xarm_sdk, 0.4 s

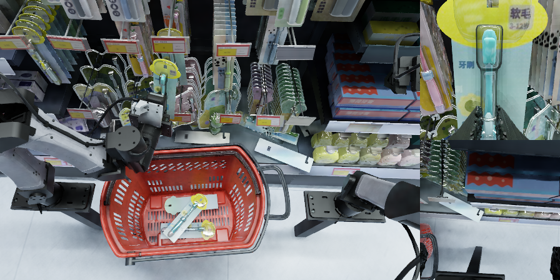R 188 -441 736, 48 0 -88, 2 -100 2, 94. L 215 101 608, 98 -20 0, -20 -98 -9, 14. Camera -206 -25 1222, 45 0 -90, 3 -100 2
right.set_servo_cartesian([188.4, -440.9, 736.2, 179.0, -28.8, 1.8])
right.set_gripper_position(850)
left.set_servo_cartesian([215.5, 100.7, 608.0, -89.0, -84.6, -102.4])
left.set_gripper_position(124)

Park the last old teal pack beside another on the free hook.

right.set_servo_cartesian([188.2, -440.8, 736.2, 179.0, -28.8, 1.8])
left.set_servo_cartesian([227.0, 103.5, 606.6, -90.3, -82.9, -98.2])
left.set_gripper_position(0)
